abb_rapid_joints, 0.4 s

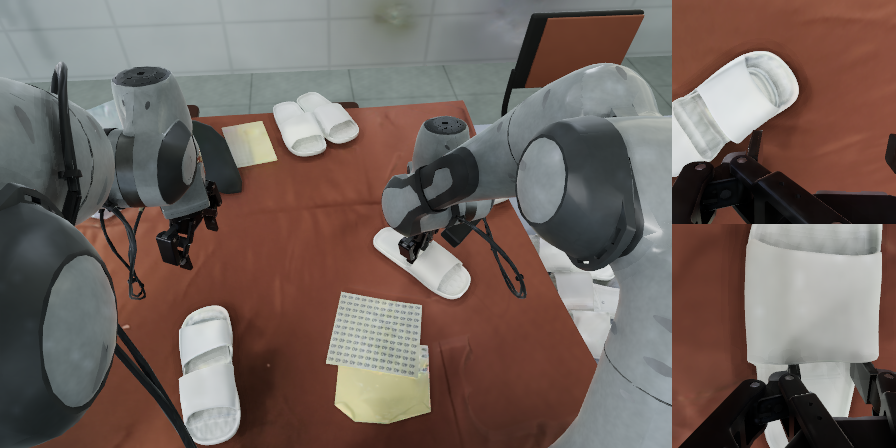R joints -13 29 15 -120 -14 147 -32, 580 -207 38, 0 0 -100, -70 71 1, 42. L joints 2 0 -4 -133 0 133 113, 504 215 194, 0 0 -100, 91 -41 0, 87. Camera -40 21 860, 66 -5 -75, -8 -100 0
T_ROB_R: MoveAbsJ [-13.0,28.6,14.9,-120.3,-13.5,147.1,-32.2], vmax, fine, tool0;
T_ROB_R: g_MoveTo 41.9;
T_ROB_L: MoveAbsJ [2.5,-0.1,-3.9,-133.3,0.2,132.8,113.3], vmax, fine, tool0;
T_ROB_L: g_MoveTo 87.1;

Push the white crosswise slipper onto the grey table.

T_ROB_R: MoveAbsJ [-17.2,22.4,14.0,-130.8,-12.2,152.0,-32.9], vmax, fine, tool0;
T_ROB_R: g_MoveTo 42.1;
T_ROB_L: g_MoveTo 87.6;
